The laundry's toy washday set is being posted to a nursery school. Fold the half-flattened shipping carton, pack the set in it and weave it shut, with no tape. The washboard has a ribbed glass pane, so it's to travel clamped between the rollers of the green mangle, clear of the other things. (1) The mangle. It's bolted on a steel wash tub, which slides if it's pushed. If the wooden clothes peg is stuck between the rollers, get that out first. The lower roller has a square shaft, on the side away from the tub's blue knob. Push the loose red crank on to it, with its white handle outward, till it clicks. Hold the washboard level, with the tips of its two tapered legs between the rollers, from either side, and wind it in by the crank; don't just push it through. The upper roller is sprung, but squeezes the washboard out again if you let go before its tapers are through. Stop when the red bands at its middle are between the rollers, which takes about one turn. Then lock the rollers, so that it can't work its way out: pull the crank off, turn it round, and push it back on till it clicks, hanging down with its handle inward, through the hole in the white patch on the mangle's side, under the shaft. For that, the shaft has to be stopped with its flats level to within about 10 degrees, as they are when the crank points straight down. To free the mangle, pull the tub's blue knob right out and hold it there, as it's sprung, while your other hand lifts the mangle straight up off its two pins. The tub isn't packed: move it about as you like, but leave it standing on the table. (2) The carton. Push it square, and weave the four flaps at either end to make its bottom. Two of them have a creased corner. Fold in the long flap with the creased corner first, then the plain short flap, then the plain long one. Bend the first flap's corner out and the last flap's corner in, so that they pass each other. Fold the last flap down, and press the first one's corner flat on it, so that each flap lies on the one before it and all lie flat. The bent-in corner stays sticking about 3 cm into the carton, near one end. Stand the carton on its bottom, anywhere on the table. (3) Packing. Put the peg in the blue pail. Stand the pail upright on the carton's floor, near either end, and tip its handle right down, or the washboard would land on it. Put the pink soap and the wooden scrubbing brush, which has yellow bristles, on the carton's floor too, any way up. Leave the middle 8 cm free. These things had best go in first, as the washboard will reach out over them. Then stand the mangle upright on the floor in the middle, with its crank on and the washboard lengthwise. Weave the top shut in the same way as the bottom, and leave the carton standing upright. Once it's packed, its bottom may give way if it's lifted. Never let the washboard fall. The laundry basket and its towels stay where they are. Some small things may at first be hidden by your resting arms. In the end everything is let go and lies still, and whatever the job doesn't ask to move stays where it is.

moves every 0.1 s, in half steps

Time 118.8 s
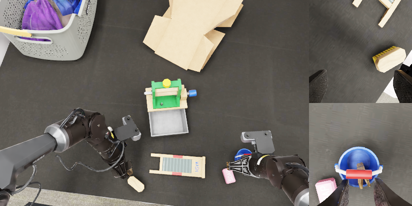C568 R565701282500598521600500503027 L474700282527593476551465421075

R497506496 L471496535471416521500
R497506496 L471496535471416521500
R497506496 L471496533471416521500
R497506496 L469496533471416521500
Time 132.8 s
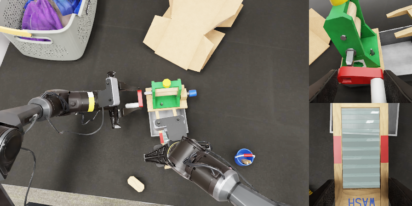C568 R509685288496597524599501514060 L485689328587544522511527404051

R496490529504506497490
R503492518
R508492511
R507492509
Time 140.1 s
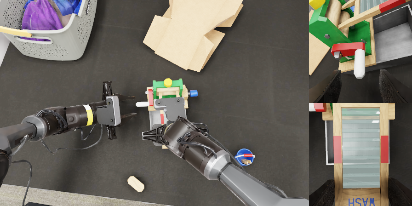C568 R510684300499596529600499505060 L482689322579550535507550414043

R492502501 L498496498
R492502501
R492502501
R492502501
R494500501
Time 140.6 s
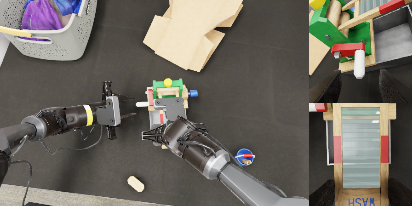C568 R509684300499596529600500505060 L482688322579550535507550414043

R496500503
hold
hold
hold
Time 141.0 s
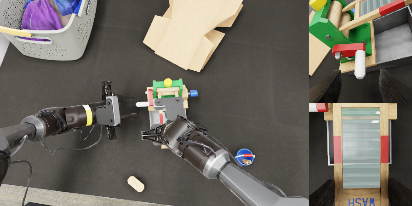C568 R509684300499596528600500506060 L482688322579550535507550414043

hold
L511508506
L518514511
L521516515
L523516517
L521514517
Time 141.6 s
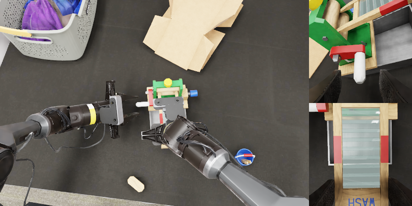C568 R509684300498596528600500506060 L484690323580550535506550414043

L514510514
L512510512
L514512512
L516514514
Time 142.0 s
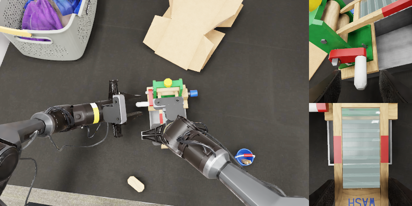C568 R509684300498596528600500506060 L486691324580549534506550414043

L514514514
L508512511
L505508509
L503508508498496500490
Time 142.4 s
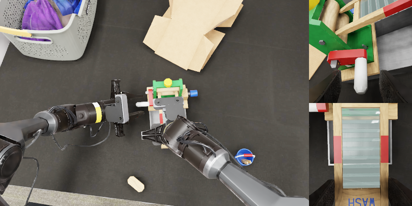C568 R509684300498596528600500506060 L487692325580549535506550414040

L503508508498496500490
L503508508498498502483
L503506506498498502487
L503506506498498502494
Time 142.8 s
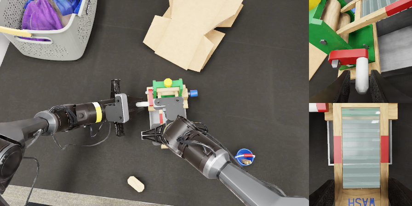C568 R509684300498596528600500506060 L487692325580549535507550414022

L503508506
L505508503
L505506503
L503506506498498500490
L503506506498498500490
L503506506498498500487
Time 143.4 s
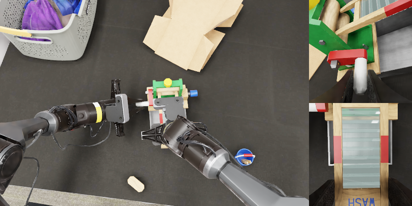C568 R509684301498596529600500506060 L487692325580549535506550414014

L503506506498498500488
L503506506498498500489
L503506506498498500494
L503504506498498500494
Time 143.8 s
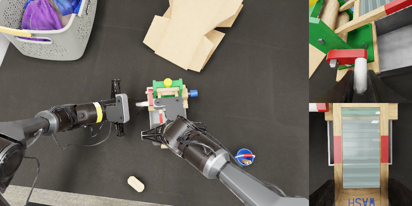C568 R509684301498596529600500506060 L487692325580550535506550414014

L503502504500498500494
hold
hold
hold
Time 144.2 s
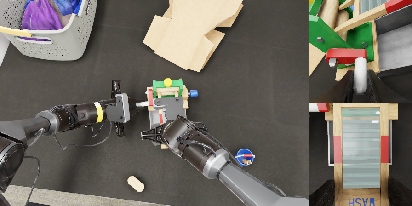C568 R509684301498596529600500506060 L487693325579550535507550413014

hold
hold
hold
hold
